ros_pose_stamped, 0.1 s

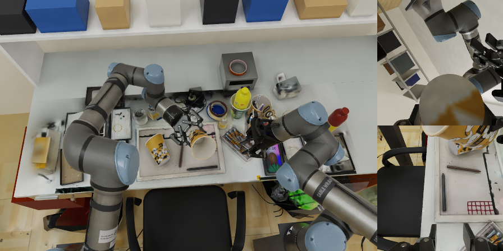R 344 -233 235, 0 52 -85, 100 -1 0, 36. L 386 -63 250, -80 -58 14, 57 -67 47, 71. Camera 5 8 1220, 41 -4 -91, -9 -100 0
right_pose: {position: {x: 0.3438, y: -0.2330, z: 0.2346}, orientation: {x: -0.683, y: -0.678, z: -0.193, w: 0.192}}
right_gripper: {position: 0.0359}
left_pose: {position: {x: 0.3864, y: -0.0635, z: 0.2505}, orientation: {x: 0.653, y: 0.043, z: -0.639, w: 0.404}}
left_gripper: {position: 0.0710}

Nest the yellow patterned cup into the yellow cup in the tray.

right_pose: {position: {x: 0.3432, y: -0.2290, z: 0.2349}, orientation: {x: -0.689, y: -0.677, z: -0.185, w: 0.183}}
right_gripper: {position: 0.0358}
left_pose: {position: {x: 0.3861, y: -0.0630, z: 0.2490}, orientation: {x: 0.652, y: 0.044, z: -0.641, w: 0.403}}
left_gripper: {position: 0.0310}
